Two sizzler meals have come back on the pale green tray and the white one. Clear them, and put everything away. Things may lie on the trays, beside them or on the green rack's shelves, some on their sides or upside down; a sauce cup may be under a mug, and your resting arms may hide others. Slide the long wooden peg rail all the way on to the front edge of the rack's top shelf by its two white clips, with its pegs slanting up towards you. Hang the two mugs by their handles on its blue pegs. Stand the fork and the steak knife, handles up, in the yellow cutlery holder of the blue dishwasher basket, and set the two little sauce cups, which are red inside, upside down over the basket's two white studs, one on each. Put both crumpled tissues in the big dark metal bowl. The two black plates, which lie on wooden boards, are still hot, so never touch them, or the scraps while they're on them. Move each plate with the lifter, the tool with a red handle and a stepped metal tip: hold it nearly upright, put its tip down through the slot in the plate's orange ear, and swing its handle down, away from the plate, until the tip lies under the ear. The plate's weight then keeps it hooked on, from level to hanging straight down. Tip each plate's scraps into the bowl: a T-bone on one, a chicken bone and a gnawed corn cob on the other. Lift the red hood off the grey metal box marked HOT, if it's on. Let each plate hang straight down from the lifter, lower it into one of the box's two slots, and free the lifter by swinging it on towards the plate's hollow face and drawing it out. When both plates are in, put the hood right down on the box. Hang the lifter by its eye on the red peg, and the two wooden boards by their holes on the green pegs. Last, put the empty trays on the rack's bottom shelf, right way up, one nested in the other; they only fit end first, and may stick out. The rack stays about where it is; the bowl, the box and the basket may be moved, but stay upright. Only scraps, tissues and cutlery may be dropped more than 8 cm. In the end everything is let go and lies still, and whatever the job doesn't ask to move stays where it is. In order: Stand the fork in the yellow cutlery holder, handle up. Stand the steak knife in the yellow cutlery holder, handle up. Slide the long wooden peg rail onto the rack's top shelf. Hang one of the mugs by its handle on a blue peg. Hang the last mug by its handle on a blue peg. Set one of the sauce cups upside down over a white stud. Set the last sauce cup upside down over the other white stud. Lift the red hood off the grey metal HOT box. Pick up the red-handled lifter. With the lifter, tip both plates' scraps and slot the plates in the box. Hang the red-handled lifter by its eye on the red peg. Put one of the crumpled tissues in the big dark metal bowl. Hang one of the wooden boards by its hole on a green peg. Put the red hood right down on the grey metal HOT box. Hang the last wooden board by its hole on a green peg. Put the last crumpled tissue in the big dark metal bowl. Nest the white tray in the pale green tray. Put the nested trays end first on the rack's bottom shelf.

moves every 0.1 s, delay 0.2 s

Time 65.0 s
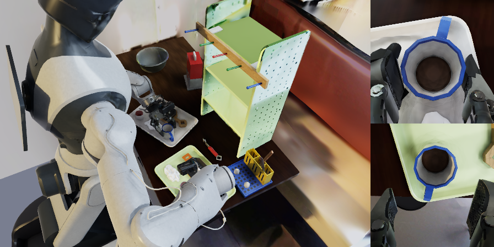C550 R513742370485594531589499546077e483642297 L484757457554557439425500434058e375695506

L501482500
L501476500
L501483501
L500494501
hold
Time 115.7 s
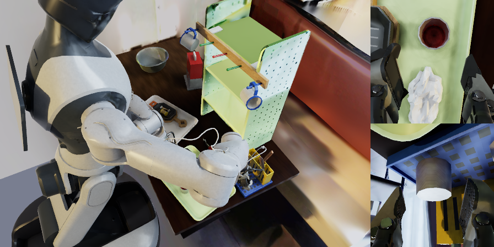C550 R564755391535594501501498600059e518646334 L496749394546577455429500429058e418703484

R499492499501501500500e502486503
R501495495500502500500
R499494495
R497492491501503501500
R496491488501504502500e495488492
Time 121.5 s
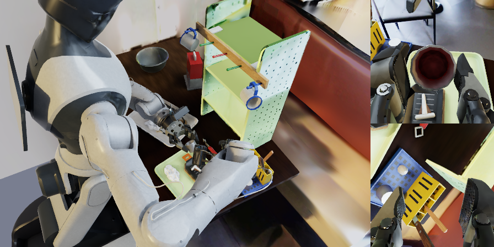C550 R537713400496575566514435575059e490645301 L510715408568510427427502432043e403702499

R490476514517494505500e501497500 L506477522488501487490e498502497
R490479512516494505500 L506477522488501487490e501502495
R489483509516494505500 L507475522486500487490
R490485507516494505500 L506476520487501487490
R490488505516494505500 L507476520487501487490
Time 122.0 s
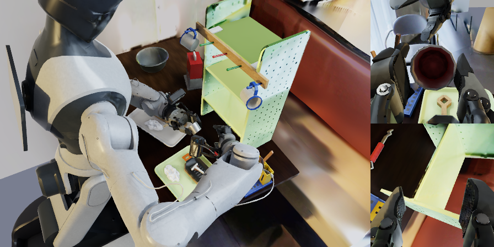C550 R530697410481548586513415550059e490645301 L513700419565475428427504432043e402702500

R490490505515493505500 L507475521487501487490
R489492506514493505500 L507477519488500487490
R490495506511494504500e518492514 L506479517489500489490
R492498505508496503500e512499510 L505485512492501492490
R493498507506497502500 L503493505497500496490
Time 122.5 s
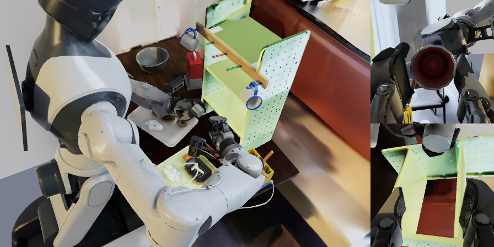C550 R525688414468518593515404523059e497638306 L515687429554444437427505432043e409702497

R492499509505497502500
R493498510504497502500
R494500508502498501500
R495500506502499500500
R496499506503499501500
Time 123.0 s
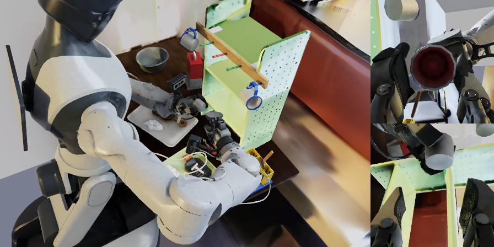C550 R522687418463506593518403514059e503636311 L517684431551438440427506432043e412702495

R496499506
R496499505501498501500
R497498505502499500500
R497500504
R499501501
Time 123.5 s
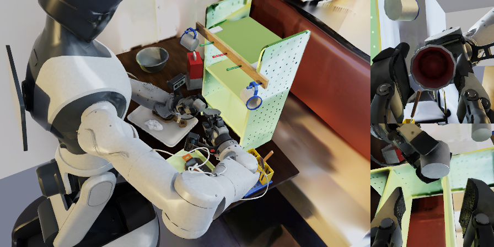C550 R520686421462502592519402510059e505636314 L516684431551438440427506432043e412702495

hold
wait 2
R496500510501499500500
R493500517
R492500518
R493500514
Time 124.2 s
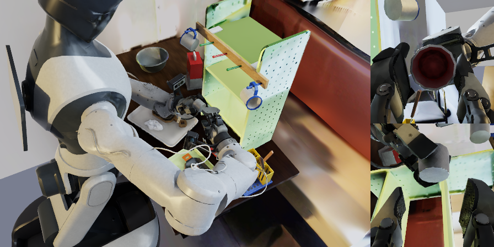C550 R519686424462501592518402509059e507635316 L516684431551438440427506432043e412702495

R495500510
R495501509
R496500508
R496500507
R497500507
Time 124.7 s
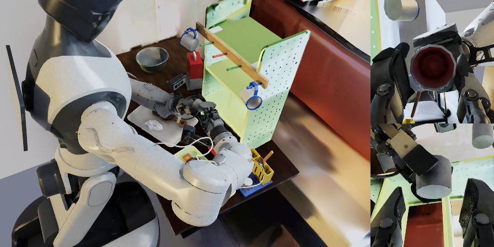C550 R516686430461501592518402509059e510634320 L516684431551438440427506432043e412702495

R497500507
R496500507
R497500504500500500460
R499500502500500501460
R500500501500500500460
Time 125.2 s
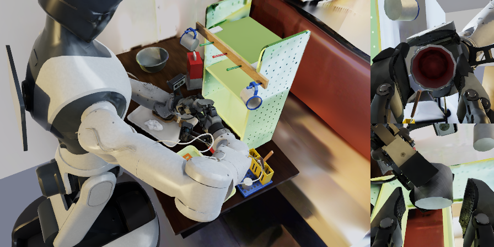C550 R515686433461501592518402509059e511634322 L516684431551438440427506432043e412702495

R500500500500500500461
R500500500500500500461
R500500500500500500461
hold
hold
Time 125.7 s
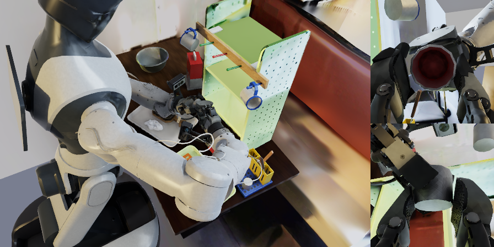C550 R515686433461501592519402509040e511634322 L516684431551438440427506432043e412702495

hold
hold
L500500500500501500517
L500500500500501500517
L500501500500500500514
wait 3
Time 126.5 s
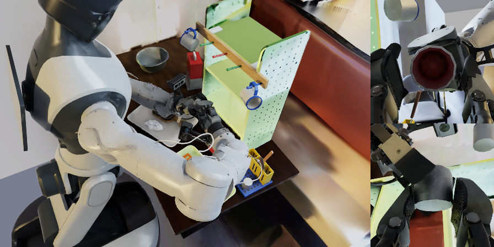C550 R515686434461501592519402509040e511634322 L516684431551438440427506432058e412702495

hold
L495507506
L490512512
R507510496495499494490 L488518516
R514521492489499488490 L487517516
R519521492488500488490 L489516523502498506507
R516516492490500490490 L491514530503496510507
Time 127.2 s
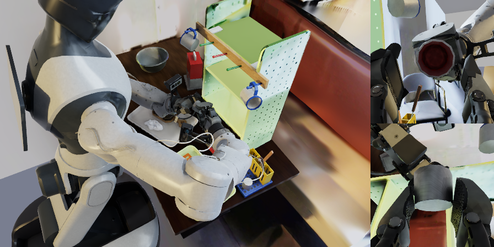C550 R516689432460508591513402514040e511633322 L513688436551438440427506432058e409701498

R513514493492500491490 L492510533503496509500
R515516493491500489490 L495506534503495511500
R517520492489499488490 L498504536504493514500e466491517
R513513494492499492490 L497501526503495509500e474493511
R513514493492500491490e499498500 L497499527503495509500
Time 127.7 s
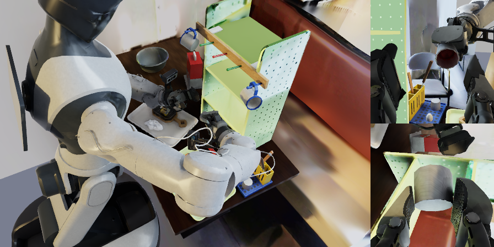C550 R523699428463532587494405532040e511629322 L509695450565452441432497427065e396698506

R516520491490500488490e499497500 L499501533504494514500
R512511495494500492490 L499499527504495509500
R512512495492500492490 L498499525504496509500
R516519491489500489490 L499501532504494514500
R512513494493499491490 L499499526504495509500
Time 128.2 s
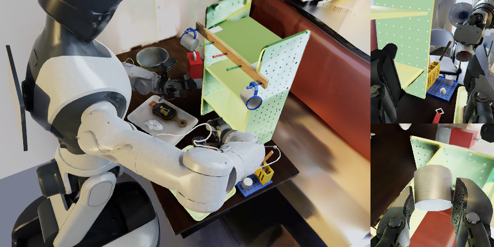C550 R529707425468550581479413545040e511627324 L509696464578469446440489420065e384692514

R512513494492499491490 L498499524504496509500e485487509
R515519491489499489490 L499502532504494514500e483483511
R511513494492499492490 L499498527503495509500
R511513494492500492490 L498498525504495509500
R515518491490500489490 L498502531504494514500
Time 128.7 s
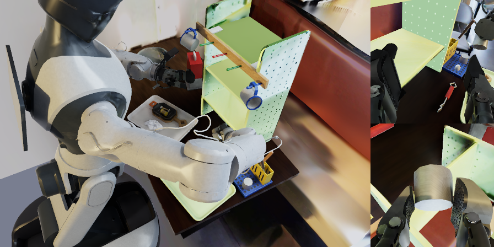C550 R535715421478567571464427558040e512623327 L509697479587491452452483414065e376684520

R510513493493499492490 L499498525504496509500
R510514494492499492490 L499498525504496509500
R515519491489499489490 L499501532504494513500
R509514494492499492490e503499507 L500497526504495509500
R508515493492499492490e503500507 L500497524504496509500
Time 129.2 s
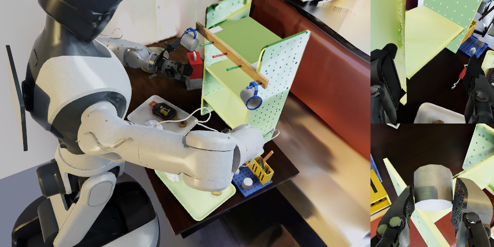C550 R542723418490580559452444568040e514620331 L508699492591513461464479409065e373675526

R513519492490499489490 L499500531505494513500
R509514494492499492490 L500497526504495509500
R507516493492499493490 L500496524504496509500e500493504
R513520490489499490490 L499500532505494513500e503493505
R508516492491499493490 L501495526504495508500
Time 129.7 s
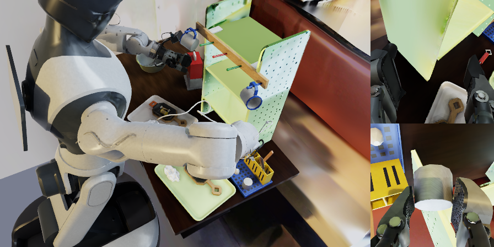C550 R548731414503589546444463574040e516619337 L507700506590533471476480405065e372667530

R509516493492499492490 L500496526504495509500
R515521490489499488490 L499500532504494513500
R509517492492499492490 L501497526503496508500
R506522495494499495490 L501496523503496508500
R510530493493500493490 L499500527504495511500
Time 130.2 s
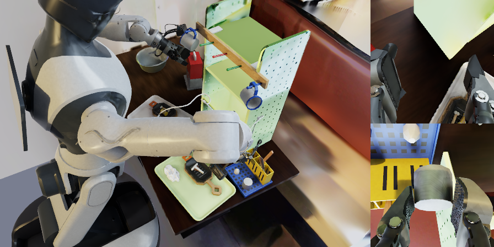C550 R554739411518593532439486578040e519620346 L506700520583553482490483402065e375664533

R508531494493499494490 L501497526504495509500
R503518497496499497490 L501499529504494511500
R502506499 L500499534504493514500
L502496525503495509500
R502499500 L503497524503496508500
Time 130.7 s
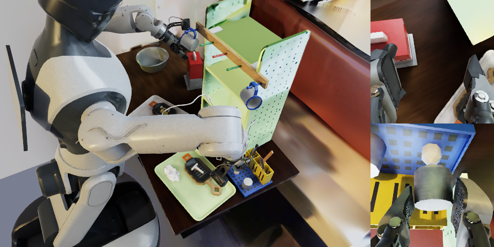C550 R556750408526594523437498578040e522625353 L505702534571570494502489401065e381663535

R502499500 L501502526504495511500
R502499500 L502500525504495509500
L505503517502497506500
L506507513501498505500
L506508510501499504500
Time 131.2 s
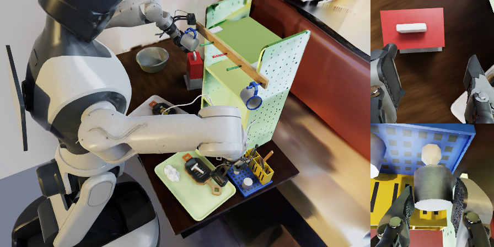C550 R556750408526594523437498578040e522626353 L505703547558582504512496401065e391664536

L505506508501499503500
L503505506
L503504505501499502500
L502503505
L503502504500499502500
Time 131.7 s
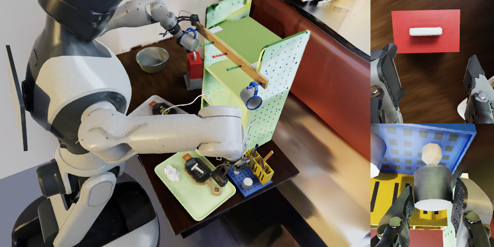C550 R557750408526594523437498578040e522626353 L507706551552585507515498401065e397665536

L502503505
L503503504501500501500
L501502503
Le500495502
Le500495502
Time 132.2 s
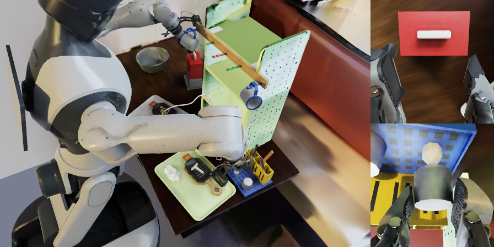C550 R557750408526594523437498578040e522625353 L508708554550586508517500401065e400665535

hold
hold
hold
R502507500501500501490
R504512499
R502513498501499501490
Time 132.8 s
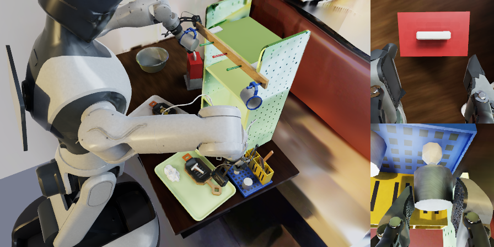C550 R557750408526594523437498578040e522626353 L508708554550586508516500401065e400664536

R499511500
R498510500
R497510500
R498509501
R498509501
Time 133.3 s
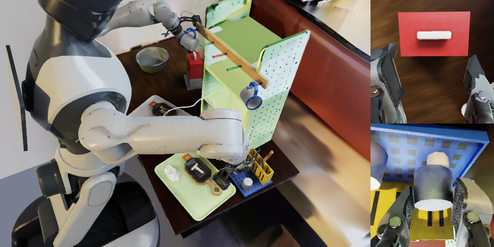C550 R559755408526593525437497577040e523629354 L508708554550586508516500401065e400664536

R499509500
R499507500
R499504500500500500521
R499501501500500500521
R499501501500500500518
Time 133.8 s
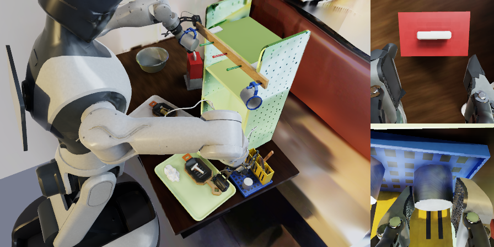C550 R558759408525594525436497577041e523632355 L508708554550586508516500401065e400664536

hold
hold
R498501500
R498501500
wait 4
R497494498 L507513501
R495486496 L515526502
R497484495 L515528500
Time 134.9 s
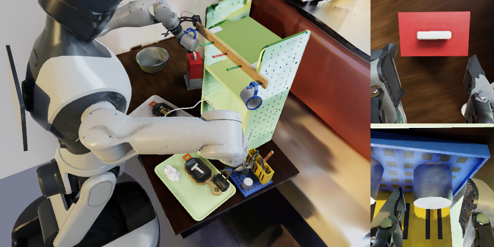C550 R558758408526593525436497577059e523631355 L509709554550586509517500401065e400664536

R497482494 L512521499
R495478493 L510516501
R498485495 L507512499
R500494498 L505508499
R500500498 L503503499500500500460
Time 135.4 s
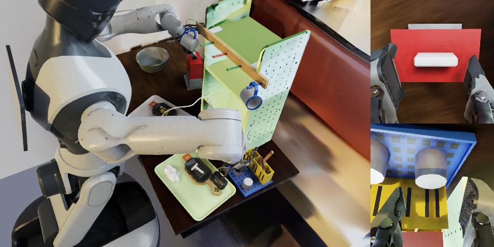C550 R556750406525593525436497577059e522626351 L515719555550586509517500401065e406668533

L501501499500500500460
L501500499500500500460
L501500500500500500460
L501500500500500500460
L501500499500500500460
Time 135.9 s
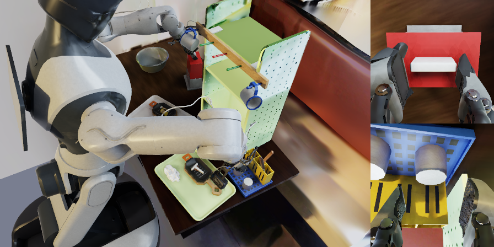C550 R555750406526593525436497577059e521625350 L515721555550586508517500401046e407668533

L500496499
L500491499
L501486500
L501484501
L502485501
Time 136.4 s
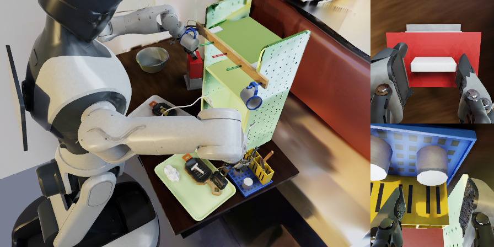C550 R555750406525593525436497577059e521625350 L515719555549587508517500401046e407668533

L502488500
L501490500
L501491500
L501491500
L501491500
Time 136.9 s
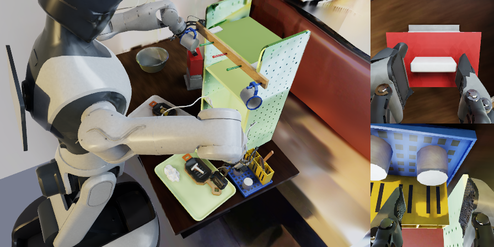C550 R556750406526593525436497577059e521625350 L515714555549587508517500401046e407666534

L501491500
L502494500
L502496500
L501498499
L501498499
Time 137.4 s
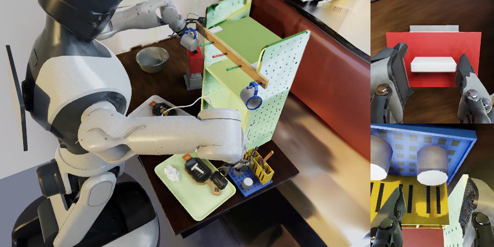C550 R556750406526593525436497577059e521625350 L515711555549587508517500401046e408665534

hold
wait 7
R493490505500508500470 L499496505500499500490
R486481509500515500470 L497493510501497500490
R481484520502516501481 L495487519501494500490
R484492523502517501500 L492483524501492500490
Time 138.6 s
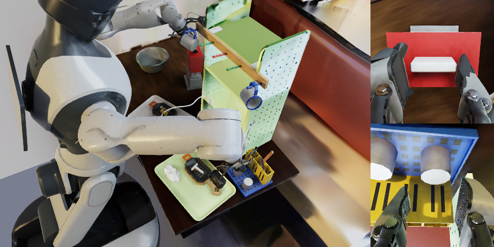C550 R554748405528594521444498583041e521624350 L515710556549586509518500402046e407665534

R485498521501515501500 L491491531501490499490
R486501518500512501500 L490503535501489499490
R487501516500511501500 L487510537501488499490
R490501511500506500500 L491507524501492500490
R491501511500506500500 L491509523500493500490
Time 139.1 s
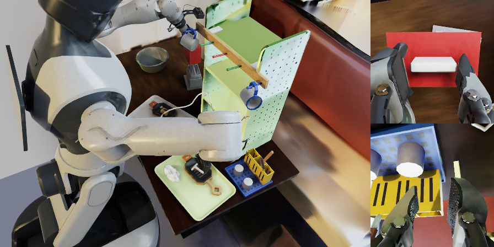C550 R548744413532594513470497595031e522627352 L511707569548586518534501406046e406663535

R490501512500510501500e502502518 L491512528499491498490
R489500516501511501500e502500523 L488516534498489498490
R494499511500506499500 L491511522499493500490
R494500511500506499500 L494516517499493501490
R491501512499510500500 L496523519500491501490
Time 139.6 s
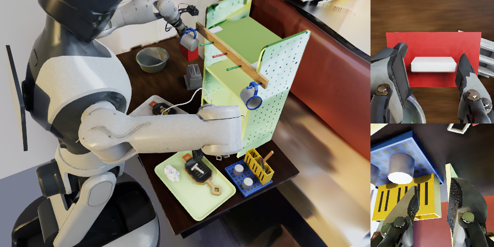C550 R545744419534594508486497599030e523629358 L506712583547585525548499412046e406664535

R489500515500511501500e499497527 L492530523500489502490
R492500511500507501500e498490525 L494521514499493502490
R496498509499506499500 L496524508499495502490
R494499511500510499500 L498530509500495501490
R490500516500511500500 L496538509500495502490
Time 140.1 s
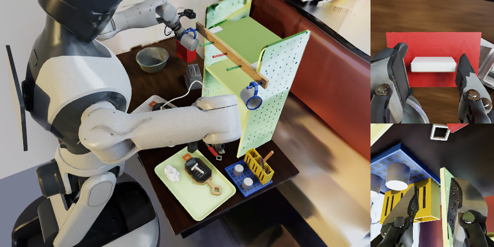C550 R541744423534594501503497600030e523629367 L504722592541586530560499420046e409666533

R492500511500506500500e496496521 L496525505500497502490
R491500515500509500500e495496525 L498516501
R489499516499516500500 L500512500
R486498523500518500500 L499512500
R484500523500517500500 L499510500
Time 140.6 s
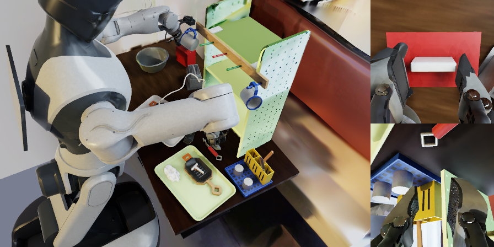C550 R538743428534594493524498597030e522629377 L503734594539586533564500424046e413669531

R485500523500517500500 L499507500
R484500523500518500500 L499506499
R484499523500518500500 L499504499
R484500523500517500500 L499503500
R485501522500517500500
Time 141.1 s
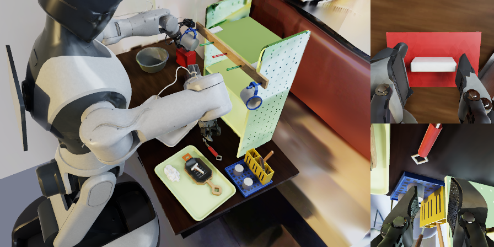C550 R531743438529594482556498583030e518632390 L503737594539586532565500424046e414670530

R485502520500516501500
R489502514500510501500
R493507508500506500500
R495510504500505500500
R495511502499505501500
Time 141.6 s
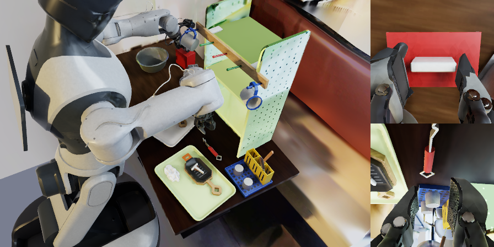C550 R526743447524594475576498565030e514637399 L503738594538586532564500423046e414670530

R496509501499504501500
R496508501500503500500
R496508501500503500500e495501508
R497508501499503501500e494501508
R499506501499502500500
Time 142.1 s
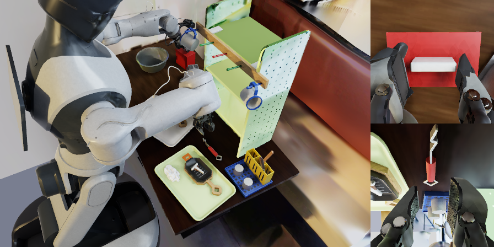C550 R525747448521594473581498559030e513641401 L503738594538586532564500423046e414670530

R498505501
R497504499
R498502500
R498501500
R497501500
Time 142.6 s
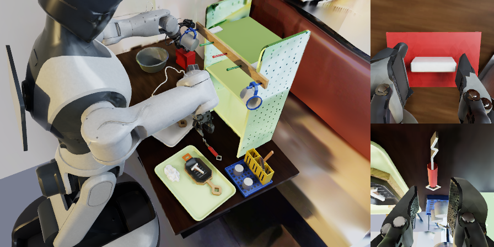C550 R525749448520594472583499556030e511642403 L503738594538586532564500423046e414670530

R497501500
R497501500
R497501499
R497501499
R497501500
R498501500
R498501500
R498501500
R497501499
R497501499
R497501500
R498501500
R498501500
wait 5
R503514495 L500500500500500500520
R506528491 L500500500500500500520
R505531489 L500500500500500500517
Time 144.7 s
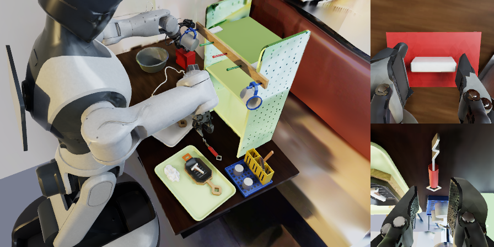C550 R525750448520594472582499557030e511643404 L503738594538586532564500423047e414670530

R504524491 L496492496
R504519493 L492483493
R503514495 L490478493
R501509497 L489479494
R501504499500500500469 L496481483502504499500
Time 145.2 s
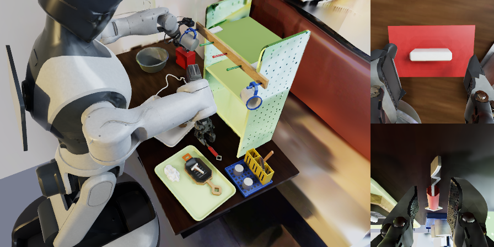C550 R527762444520594472583499556030e511650403 L502733592538586532564501423065e410669532

R500501500500500500469 L502483473504508499500
R500500500500500500483 L505487470503508499500
R500498500500500500495 L508493471504509499500
R501495500500500500495 L512499469505510499500
R501492500500500500495 L514502466506511499500
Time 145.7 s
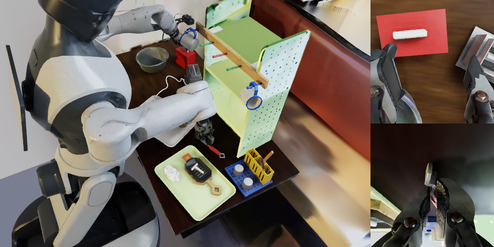C550 R527763444520594472583499556006e511651403 L502724582543584533556503417065e401669533

R501493500 L508502479503507500500e498508496
R501490501 L508501479503507500500e499509495
R501485501 L513499473505509498500
R502482501e506490492 L516500466505511498500
R502487501e505494493 L509502477503507499500
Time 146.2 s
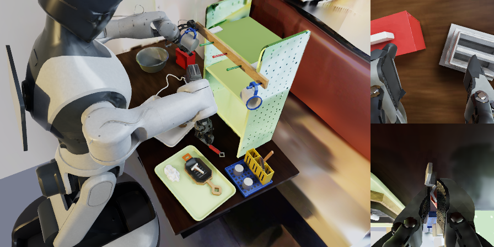C550 R527760444520594471583500556006e511649403 L508724569550580533543510410065e400671532

R501495501 L508502482502506500500
R501498501 L507501483503506500500
L508500482502505499500
L506500486502504499500
L504502489502503500500
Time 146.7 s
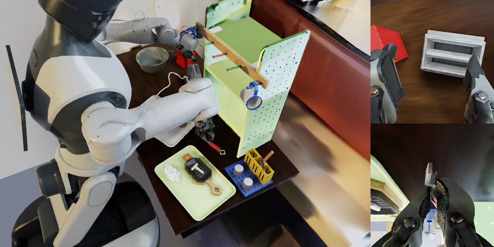C550 R527756444520594471583500556006e513647401 L514724558555577531531515406065e400673531

L503502491501503500500
L503501492
L503500494501502500500
L503501493
L502500493501502500500
